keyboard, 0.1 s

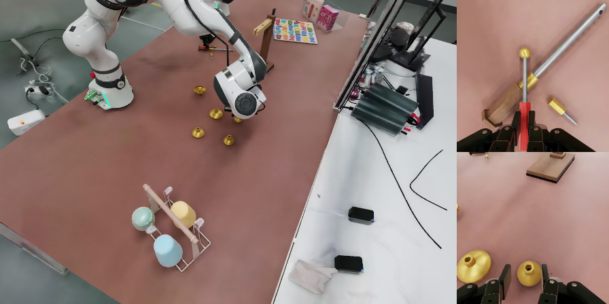R 108 766 803, 6 71 71, 100 0 -9, 41. L -77 813 1386, -2 100 -3, 75 -1 -66, 14. Camera 859, 6 80 59, 100 -7 0

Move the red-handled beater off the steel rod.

L> x14
